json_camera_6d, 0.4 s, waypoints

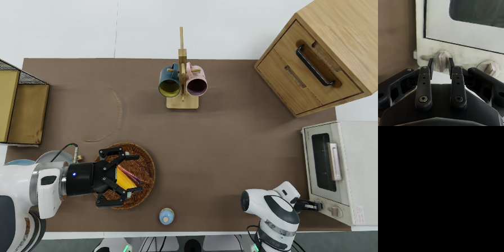R 525 329 651, 95 18 25, 29 -27 -92, 30. L -135 129 439, 90 1 43, 24 82 -52, 87. Camera 758, 1 -16 -99
{"right": {"position": [0.525, 0.329, 0.651], "rotation": [0.096, -0.948, 0.304, 0.287, -0.266, -0.920], "gripper": 0.030}, "left": {"position": [-0.135, 0.129, 0.439], "rotation": [0.362, -0.573, -0.735, 0.240, 0.819, -0.521], "gripper": 0.087}}

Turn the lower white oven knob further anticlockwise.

{"right": {"position": [0.445, 0.308, 0.603], "rotation": [0.099, -0.946, 0.309, 0.283, -0.271, -0.920], "gripper": 0.060}, "left": {"position": [-0.135, 0.129, 0.439], "rotation": [0.363, -0.573, -0.734, 0.240, 0.819, -0.521], "gripper": 0.087}}
